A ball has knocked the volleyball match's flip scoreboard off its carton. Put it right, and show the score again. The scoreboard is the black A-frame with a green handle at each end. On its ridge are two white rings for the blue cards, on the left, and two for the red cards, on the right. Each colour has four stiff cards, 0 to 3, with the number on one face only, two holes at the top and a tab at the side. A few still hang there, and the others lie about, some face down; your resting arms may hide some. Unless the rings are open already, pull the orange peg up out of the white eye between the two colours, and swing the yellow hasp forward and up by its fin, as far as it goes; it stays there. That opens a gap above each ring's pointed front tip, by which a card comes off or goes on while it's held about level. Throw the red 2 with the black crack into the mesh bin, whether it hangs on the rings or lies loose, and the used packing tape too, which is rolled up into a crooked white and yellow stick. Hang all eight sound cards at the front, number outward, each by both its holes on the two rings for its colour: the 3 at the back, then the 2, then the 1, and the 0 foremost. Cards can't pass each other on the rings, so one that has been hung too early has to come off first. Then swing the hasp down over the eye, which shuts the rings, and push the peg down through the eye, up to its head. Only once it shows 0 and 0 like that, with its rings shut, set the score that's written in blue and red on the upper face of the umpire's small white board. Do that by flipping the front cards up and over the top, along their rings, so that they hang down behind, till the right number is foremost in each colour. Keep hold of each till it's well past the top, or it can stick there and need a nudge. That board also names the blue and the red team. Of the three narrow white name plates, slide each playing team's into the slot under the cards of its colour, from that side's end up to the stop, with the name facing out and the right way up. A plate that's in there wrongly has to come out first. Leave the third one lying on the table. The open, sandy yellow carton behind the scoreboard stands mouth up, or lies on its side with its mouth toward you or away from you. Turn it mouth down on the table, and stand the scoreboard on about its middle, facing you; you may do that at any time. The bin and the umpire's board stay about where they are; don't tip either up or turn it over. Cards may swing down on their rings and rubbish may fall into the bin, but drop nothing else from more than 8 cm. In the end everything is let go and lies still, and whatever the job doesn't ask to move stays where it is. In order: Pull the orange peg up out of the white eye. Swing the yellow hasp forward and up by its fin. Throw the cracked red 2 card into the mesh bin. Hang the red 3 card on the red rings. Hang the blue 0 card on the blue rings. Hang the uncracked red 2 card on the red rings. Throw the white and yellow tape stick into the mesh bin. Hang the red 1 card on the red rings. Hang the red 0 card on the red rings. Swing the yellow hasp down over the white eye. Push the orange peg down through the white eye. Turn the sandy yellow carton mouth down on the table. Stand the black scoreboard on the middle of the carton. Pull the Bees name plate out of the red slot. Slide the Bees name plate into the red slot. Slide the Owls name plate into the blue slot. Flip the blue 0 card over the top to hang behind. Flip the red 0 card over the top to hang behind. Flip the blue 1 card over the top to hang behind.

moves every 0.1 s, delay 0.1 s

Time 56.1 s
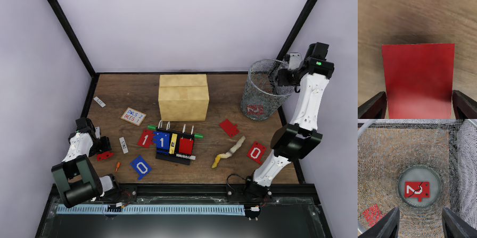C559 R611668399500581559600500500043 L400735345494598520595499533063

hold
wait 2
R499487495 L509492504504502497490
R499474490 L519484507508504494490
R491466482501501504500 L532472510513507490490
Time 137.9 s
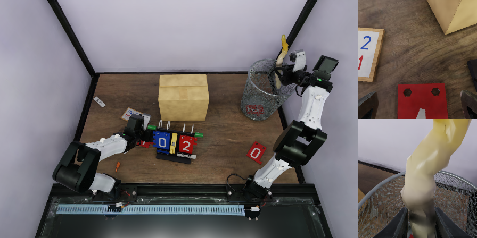C559 R610663412466539586594504535025 L455733374523575563594501465081

R496497501508498500490
R496500502506497500490
R496501502506497501490
R496500502506497500490
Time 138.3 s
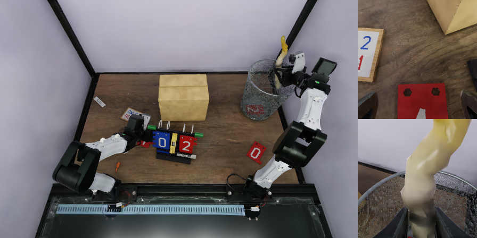C559 R609665412467537587594502535025 L455733374523575563594501465081

R496503502506497501490
R496501501506498501490
R496497501506498500490
R496493501506498500490
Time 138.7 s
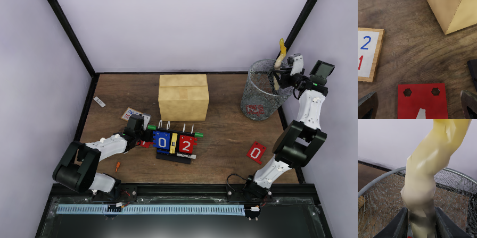C559 R609669412466537586594503535025 L455733374523575563594501465081

R496489501506498500490
R496490501506498500490
R496490501505498500490
R496490500505498500490
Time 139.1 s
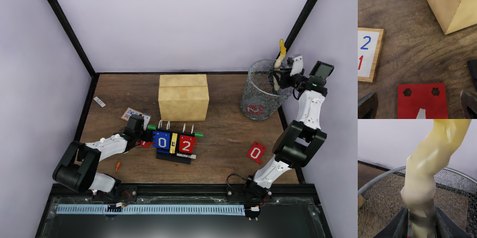C559 R609668412467536587594502535025 L455733374523575563594501465081

R496491500505498500490
R497494500504498501490
R498497501
hold
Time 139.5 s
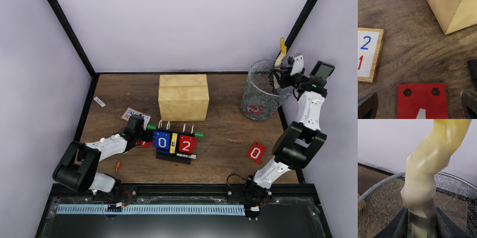C559 R608665412465532588593500537025 L455733374523575563594501465081

R501502501
R501504500
R501504500
R501504500
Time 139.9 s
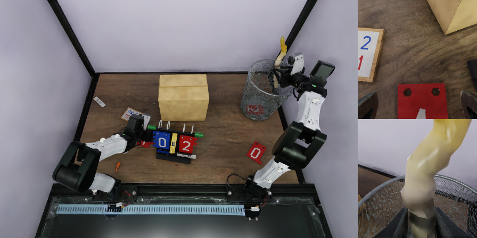C559 R608665412464531588593500537025 L455733374523575563594501465081

R501503501
R501503501
R501503500
R501503500
R501503500
R501503501
R501503500
R501503500
R501503500
R501503500
R501502500
R501502501499500500527
R501502501499500500527
R501501501499500500524
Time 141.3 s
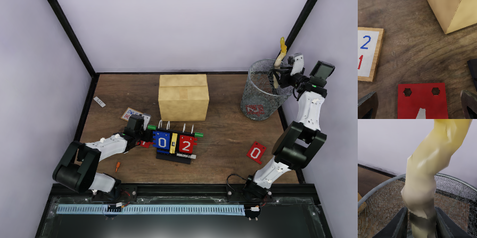C559 R608666412464532588593501537050 L455733374523575562594501465081

hold
hold
R501498502
R501496501
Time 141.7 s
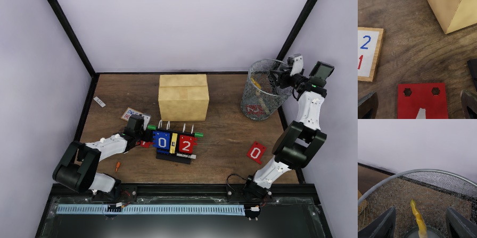C559 R608667412464533587593503537050 L455733374523575562594501465081

R501495501
R501494501
R501495501
R500497500
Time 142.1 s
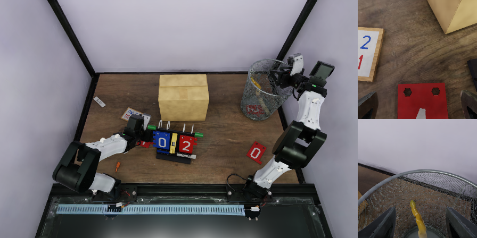C559 R608666412464533587593502537050 L455733374523575562594501465081

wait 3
L500506499
L500511499
L500511499
L499512499501499499500
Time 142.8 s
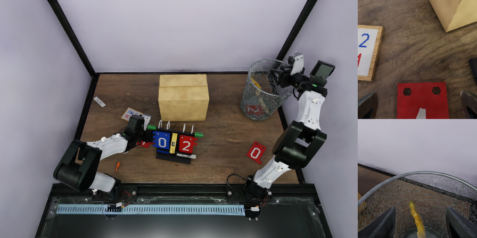C559 R608666413464533588593501537050 L455735374522576561594501465081

L499511498
L499513497
L498513497
L499512498
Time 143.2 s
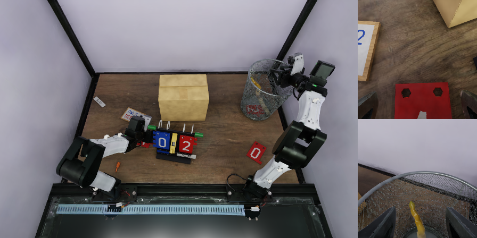C559 R608666413464533588593501537050 L455738374522576561594501465081

L499511498
L499511498
L499508497
L499505497
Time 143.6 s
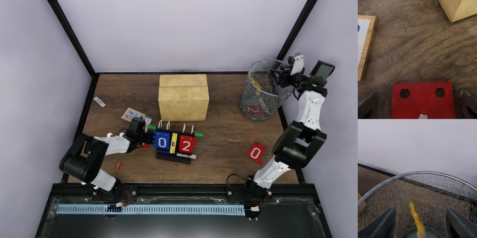C559 R608666413464533588593501537050 L455741374522576561594501465081

L499503497
L499503497
L498504496
L498503496
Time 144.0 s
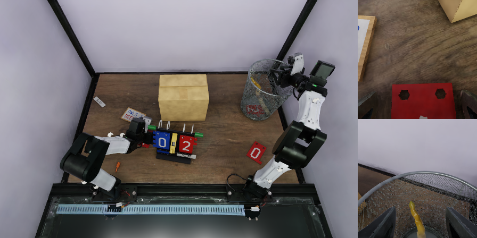C559 R608666413464533588593501537050 L455741374523575562594501465081

L499501498
hold
hold
L500502500
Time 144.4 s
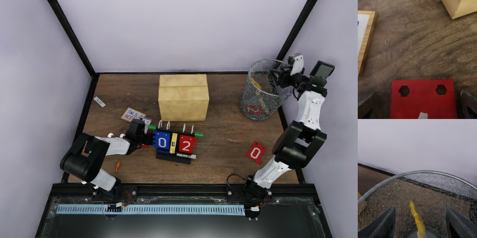C559 R608666412464533587593502537050 L455742374523575562594500466081

L500503500
L500504500500499500460
L500503499500499501460
L500503499499499501460
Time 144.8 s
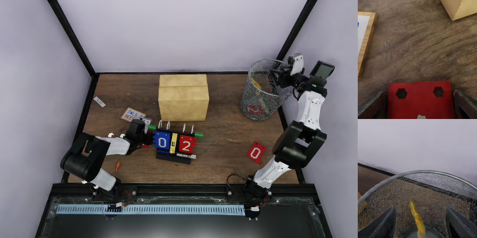C559 R608666412464533587593502537050 L455742374523574563594500466065

L499504498499500501460
L499504498499500501460
L499504498499500501460
L499495498
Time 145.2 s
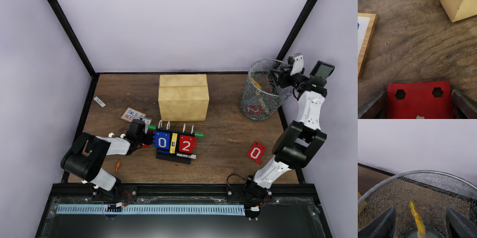C559 R608666412464533587593502537050 L455742374523573564594500467063

L498486497
L498478497
L499469499
L501471504
